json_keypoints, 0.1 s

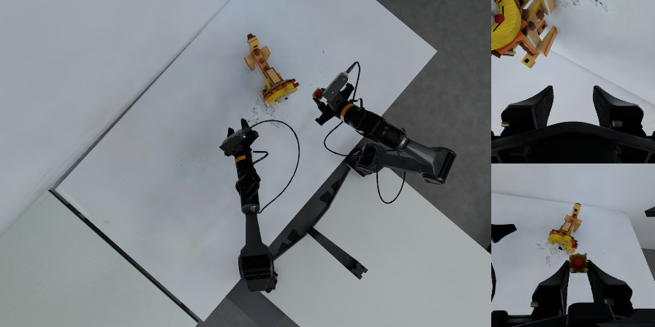R 281 -291 278, 67 -11 -74, 1 -99 15, 30. L 425 -59 156, 71 -55 -45, 26 79 -56, 56. Camera 284 52 1340, 3 -3 -100, -75 -66 0
{"right": {"points": [200.5, -278.6, 366.6, 280.6, -266.8, 274.5, 281.1, -316.2, 282.2]}, "left": {"points": [340.4, 6.8, 210.3, 435.0, -28.8, 135.4, 415.6, -88.7, 177.5]}}

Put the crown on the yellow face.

{"right": {"points": [202.7, -277.9, 364.2, 282.8, -281.0, 274.3, 283.0, -300.8, 277.5]}, "left": {"points": [320.9, -29.4, 199.3, 415.0, -69.8, 126.1, 393.0, -128.4, 170.1]}}
